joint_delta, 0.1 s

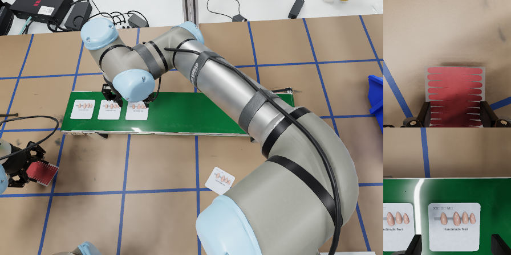R joints 126 -43 56 -104 -91 39, 574 193 111, 0 0 -100, -7 -100 0, 83. L joints -50 -95 -135 -42 89 -28, 383 515 39, 0 0 -100, 92 -39 0, 59. Camera 173 -22 811, 41 4 -91, -2 -100 -5

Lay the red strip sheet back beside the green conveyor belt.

R500500500500500500501 L511495506500500495490
